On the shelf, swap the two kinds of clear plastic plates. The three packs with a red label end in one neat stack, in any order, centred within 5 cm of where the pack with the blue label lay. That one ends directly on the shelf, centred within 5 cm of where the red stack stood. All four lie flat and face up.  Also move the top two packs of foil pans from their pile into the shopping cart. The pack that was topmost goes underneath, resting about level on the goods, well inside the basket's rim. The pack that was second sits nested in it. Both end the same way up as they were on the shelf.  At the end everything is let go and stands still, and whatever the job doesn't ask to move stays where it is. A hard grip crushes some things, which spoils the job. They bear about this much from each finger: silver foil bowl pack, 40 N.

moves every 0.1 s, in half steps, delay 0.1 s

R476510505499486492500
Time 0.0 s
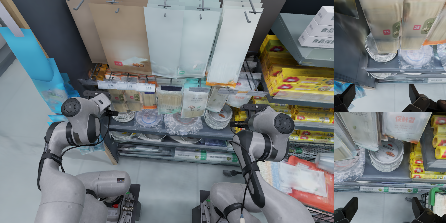C556 R603700366504588548600497496089e583654216 L423700379504587550600500493089e435653227

R455518510498470486500
R439524516496466484500
R445524515496466484500
R449522514496466482500
R447522515498466482500
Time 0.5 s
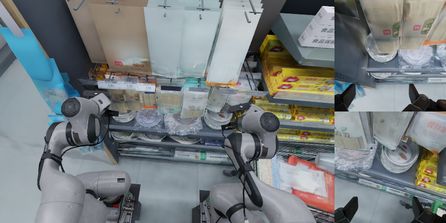C556 R591705368503588547596485523089e589652217 L423700379504587550600500493089e435653227

R447522515498466482500
R445524515498466484500
R447524515496468484500
R447522515496468484500
R445522515496466482500
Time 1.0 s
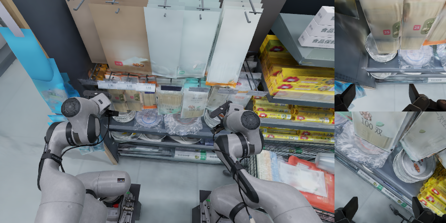C556 R577711371502589545580472552089e596647223 L423700379504587550600500493089e435653227

R445522515498466482500
R447522515498466484500
R447522515498466484500
R449522514496466484500
R447524515496466482500
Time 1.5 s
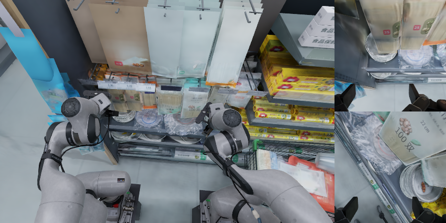C556 R561717375502590543551462577089e599638235 L423700379504587550600500493089e435653227

R449524514496466482500
R447524515498466482500
R449526514498466484500
R449526512496468484500
R451528514498466484500
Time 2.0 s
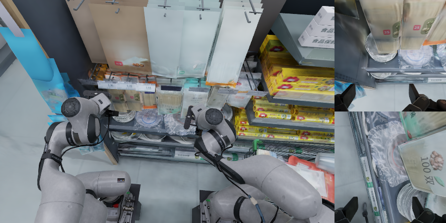C556 R549723377502591541521459589089e598632247 L423700379504587550600500493089e435653227

R449526514500464486500
R453528512500464488500
R453528512500466486500
R451528514500466486500
R451532512500464486500
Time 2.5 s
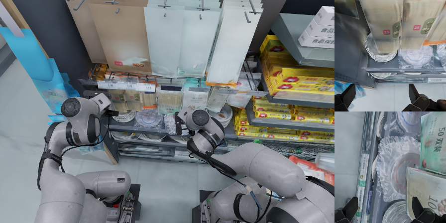C556 R535731381501591541482459590089e593627261 L423700379504587550600500493089e435653227

R455532512500464488500
R455530512502466488500
R453532512502464488500
R453534512500464486500
R455532512500466486500
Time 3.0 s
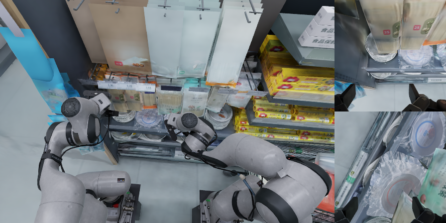C556 R524739383498591542452462579089e587625272 L423700379504587550600500493089e435653227

R455530512500466486500
R453532510500464488500
R455534512500464488500
R453532514500464488500
R453532512500464486500
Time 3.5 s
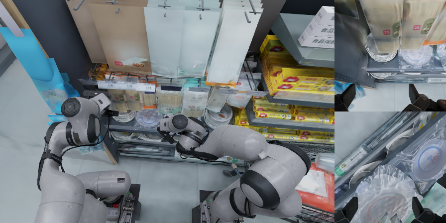C556 R513747385495591542425470558089e579625284 L423700379504587550600500493089e435653227

R453532510502464486500
R455532510502466486500
R457534513500466488500
R458534519500464488500
R461536525500464488481
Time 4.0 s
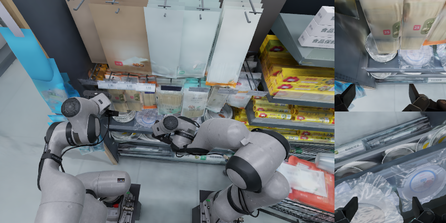C556 R501755388493591541407480529089e571627296 L423700379504587550600500493089e435653227

R465538529500464486481
R470538536500464488484
R473540540500464488493
R479540541501466490500
R482534536499472492500
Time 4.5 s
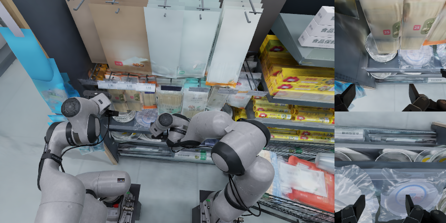C556 R493765396491592538400492496070e564633308 L423700379504587550600500493089e435653227

R488524532499478494500
R494514517500490496500
R492512513500492496500
R493512511500488496500
R494514517500488496500
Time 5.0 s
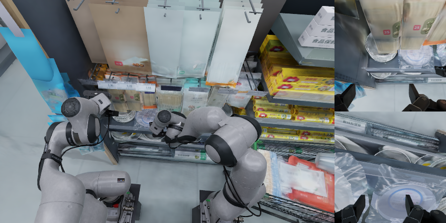C556 R491770402490592537402497481070e561637316 L423700379504587550600500493089e435653227

R496514515500490498500
R493512509500492498500
R493510509500492498500
R496510513500492498500
R495510511500492498500
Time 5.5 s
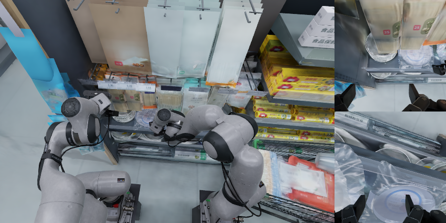C556 R490773405489593536404499473070e560640319 L423700379504587550600500493089e435653227

R497506506
hold
hold
hold
hold
R481518512502508500460
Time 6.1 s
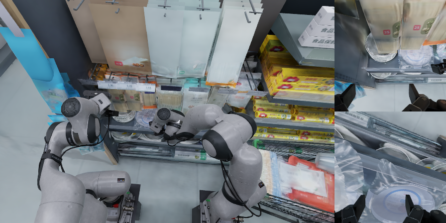C556 R489774406489593536404500470070e558642322 L423700379504587550600500493089e435653227

R463532525506516499460
R448544535508518499463
R450540536508518501473
R459534539510518501482
R456536538510518501492
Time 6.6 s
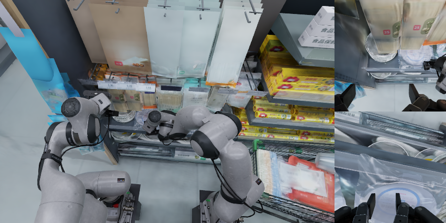C556 R479783413494591542401500486029e548651326 L423700379504587550600500493089e435653227

R452538532508518501500
R454536534508516501500
R475530527506510499500
R488528516
R499524508
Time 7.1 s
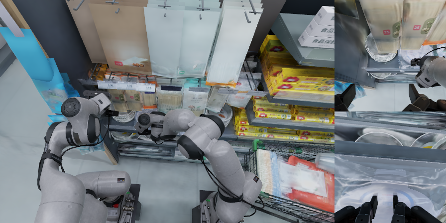C556 R470792419499589546400500497029e538661329 L423700379504587550600500493089e435653227

R499522510
R500518516
R503512526
R506514530
R506514530
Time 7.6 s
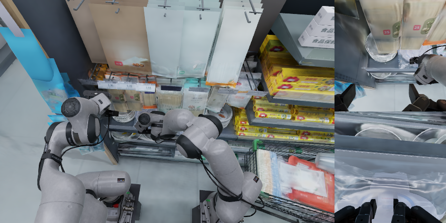C556 R470793423498588547400500497029e538664330 L423700379504587550600500493089e435653227

R504498514
R502482500
R503470475500500498535
R505460457500500500535
R526468450498496500533
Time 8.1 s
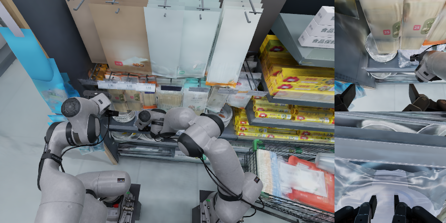C556 R470789423498588547400500497037e540662331 L423700379504587550600500493089e435653227

R543476458498492500523
R547484472498492500514
R524490483498496500505
R514492484498496500500
R516492486
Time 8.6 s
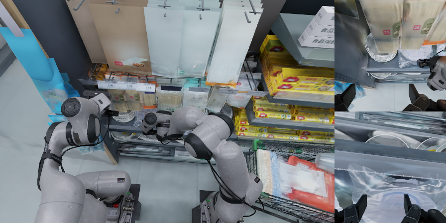C556 R478784415496589545400500491065e545652326 L423700379504587550600500493089e435653227

R524492483498496500500
R518490486
R513494488
R511496491500498500500
R513494492
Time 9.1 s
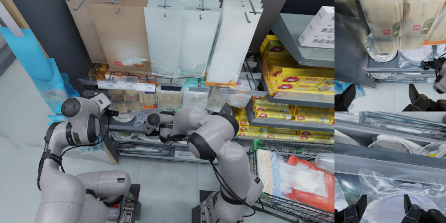C556 R482783411495590544401500489065e548649324 L423700379504587550600500493089e435653227

R513494492500496500500
R513494492
R507496495
hold
hold
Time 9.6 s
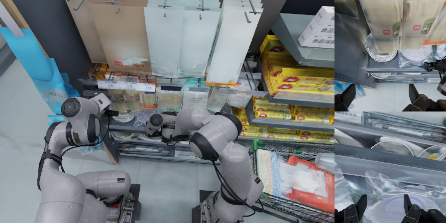C556 R485782410495590543401500488065e549647324 L423700379504587550600500493089e435653227

hold
hold
R503516510494488499489
R506534517486474498489
R507544523484474498491
R503540522488480500500
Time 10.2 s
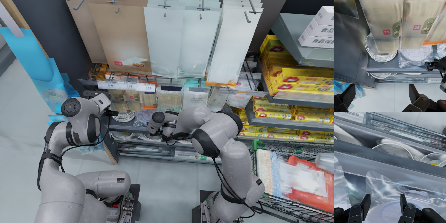C556 R487787413491593536403500474053e552650328 L423700379504587550600500493089e435653227

R493528507494490499500
R493524505
R497522510
R495524511
R497516506
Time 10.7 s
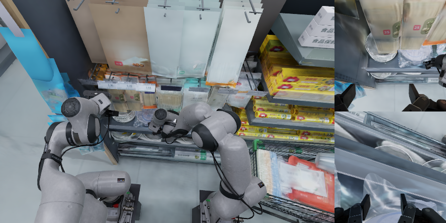C556 R486793415490594533405500470053e553655335 L423700379504587550600500493089e435653227

R496506502
R500498502500500500460
R500498502500500500460
R502500500500500500460
R500500500500500500460
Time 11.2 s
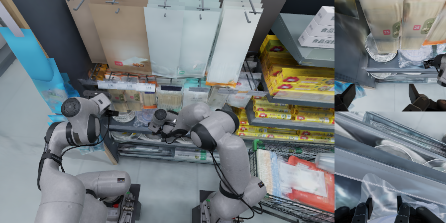C556 R485794416490594533405500470036e553657335 L423700379504587550600500493089e435653227

R500500500500500500469
R500500500500500500477
R500500500500500500477
R500500500500500500477
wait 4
R491472491502504500490
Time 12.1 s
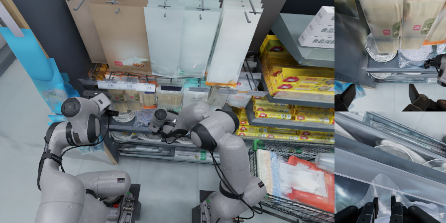C556 R485794416490594533405500470023e553656335 L423700379504587550600500493089e435653227

R482442484506508501490
R475420477508508501490
R479422474508508501490
R482428470502510502490
R479420462498510500490
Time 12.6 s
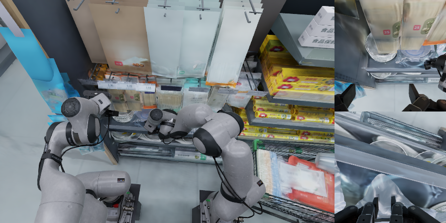C556 R479777411491592539403500477022e554646324 L423700379504587550600500493089e435653227

R475408447494512499490
R476404440494512497490
R480406440492510497490
R483406444492510499490
R499402456494514501490
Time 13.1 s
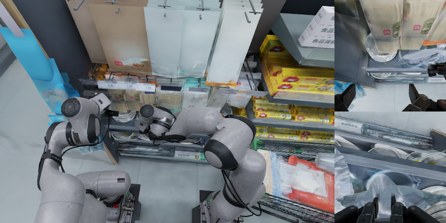C556 R474755398495593535401500486022e559636312 L423700379504587550600500493089e435653227

R514398466496516500490
R527394474496516499490
R531394476494516499490
R532392478494518501490
R532392480496516500490
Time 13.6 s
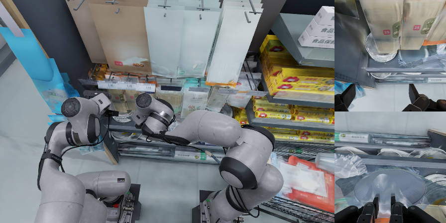C556 R479727390501595532400500502022e566629297 L423700379504587550600500493089e435653227

R517438488498508500490
R503484494
R494516503
R497506504
R498494502
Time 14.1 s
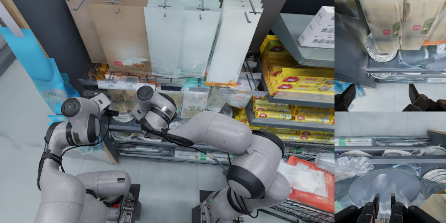C556 R482718388502595531400500507022e569627291 L423700379504587550600500493089e435653227

hold
hold
hold
hold
hold
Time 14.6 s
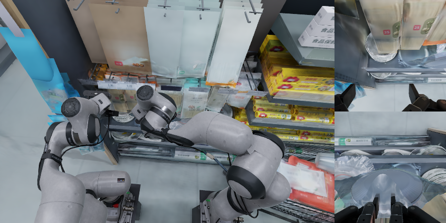C556 R482717388502595531400500507022e570627291 L423700379504587550600500493089e435653227

hold
hold
hold
hold
hold
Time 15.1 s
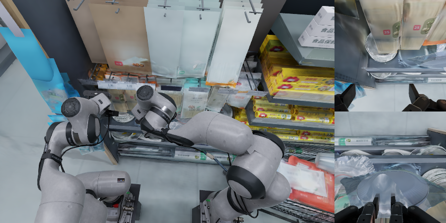C556 R482717388502595531400500507022e570627291 L423700379504587550600500493089e435653227

hold
hold
hold
hold
hold
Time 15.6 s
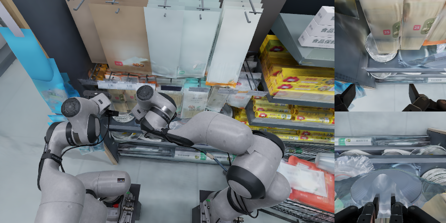C556 R482717388502595531400500507022e570627291 L423700379504587550600500493089e435653227

hold
hold
hold
hold
hold
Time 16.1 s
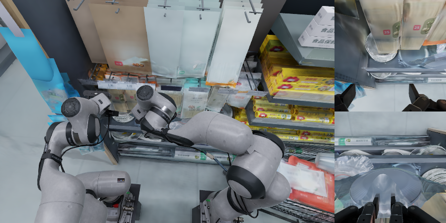C556 R482717388502595531400500507022e570627291 L423700379504587550600500493089e435653227

hold
hold
hold
hold
hold
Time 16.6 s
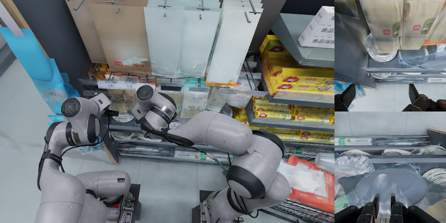C556 R482717388502595531400500507022e570627291 L423700379504587550600500493089e435653227

hold
hold
hold
hold
hold
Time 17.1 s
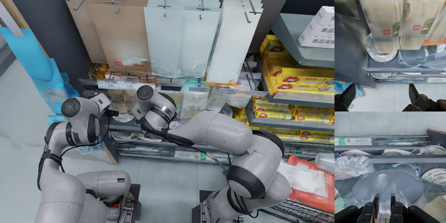C556 R482717388502595531400500507022e570627291 L423700379504587550600500493089e435653227

hold
R530498496498504500490 L522496497500490496500
R560496493498506500490 L542494497501480490500
R579494488498506500490 L556492495501476490500
R547496488 L532496494499486494500
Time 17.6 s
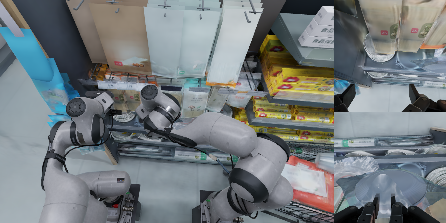C556 R489716388503595530401500510022e572626288 L429699379503587550600495502089e437654227

R541500489500504500490 L530496494499486494500
R554500493498506500490 L540494495499480490500
R577496490498508500490 L556492495501478490500
R547494490 L534496496499486494500
R543498489500502502490 L530496496499486494500
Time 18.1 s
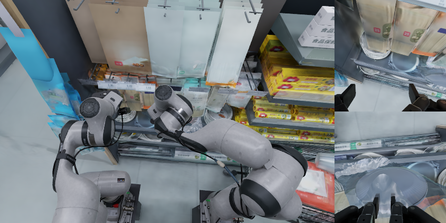C556 R505715386505595529401501516022e579625278 L440698378501586550598488519089e440656225

R553500489498504502490 L538494495499480490500
R579496488498506502490 L554490495501476490500
R545496490 L532494496501486494500
R539500491500504500490 L530496494499486494500
R553500491498506500490 L538496495499480490500
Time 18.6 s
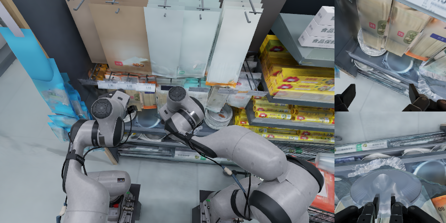C556 R517715384506596528402500520022e584625270 L449697377500586550592480534089e443658225

R577496490498508500490 L554492495499476490500
R547494490 L532494498499486494500
R541498489500502502490 L528496499499486494500
R553500489498504502490 L538496497501480490500
R577496488498508502490 L554494495501476490500
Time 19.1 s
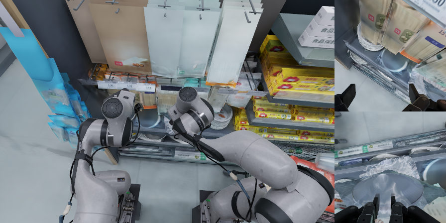C556 R533714382507596527403500525022e588626263 L459695376498587550583473549089e447658225

R545496490 L532496496499486494500
R539500491500502500490 L524500499499486494500
R553500491500504500490 L534504498499480490500
R579496488500506500490 L548504496499478490500
R547496490 L528500499499486494500e529508502
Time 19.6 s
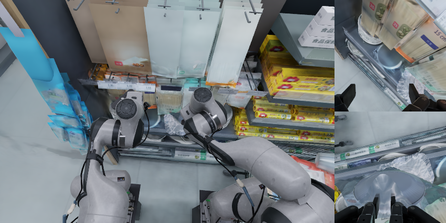C556 R548713381509596527405500530022e592628256 L470695375496587549571467563089e451659225

R541498491498504502490 L522504501499486492500e527508503
R553500491498506502490 L530510500501480490500
R577496490498506500490 L542512499501476490500
R545496490 L526506499501486494500
R539500491500504500490 L518510500499486492500
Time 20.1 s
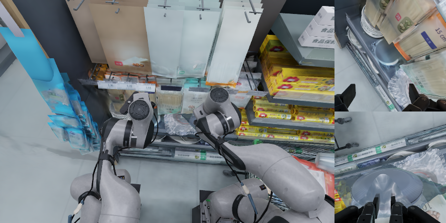C556 R561713379509596525406500534022e595630250 L476697375496587549559463572089e457661226

R553500491498506502490 L526516499499482488500
R577498488498508502490 L536522500499478488500
R545496490 L523512503499488492500
R539498491500502500490 L517516504501488492500
R553500491500504500490 L523524503500484486500
